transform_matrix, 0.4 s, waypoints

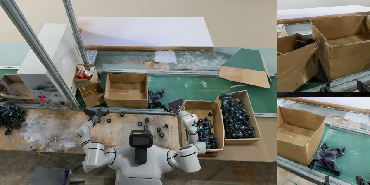R 416 -213 225, 63 21 -75, 37 -93 5, 66. L 421 328 111, 77 -21 -60, -28 -96 -2, 66. Camera -152 6 1323, 53 2 -85, 3 -100 0
right matrix: 0.682 0.369 0.632 0.416 0.309 -0.928 0.210 -0.213 0.663 0.052 -0.746 0.225; gripper: 0.066
left matrix: 0.569 -0.279 0.773 0.421 -0.183 -0.960 -0.211 0.328 0.801 -0.021 -0.598 0.111; gripper: 0.066

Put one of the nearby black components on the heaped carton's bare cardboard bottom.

right matrix: 0.734 0.536 0.418 0.342 0.497 -0.842 0.208 -0.213 0.463 0.055 -0.884 0.205; gripper: 0.057
